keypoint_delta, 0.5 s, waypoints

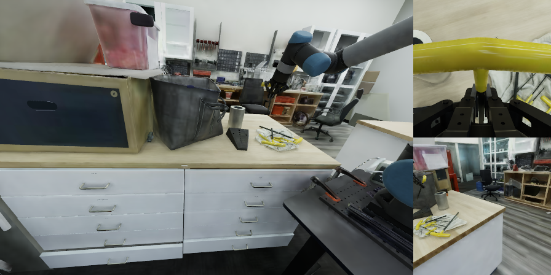R 377 114 821, 4 87 49, 98 6 -18, 7. Camera 386, 4 45 89, 100 -9 0

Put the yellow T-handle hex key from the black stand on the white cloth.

R591612611510533376496527377
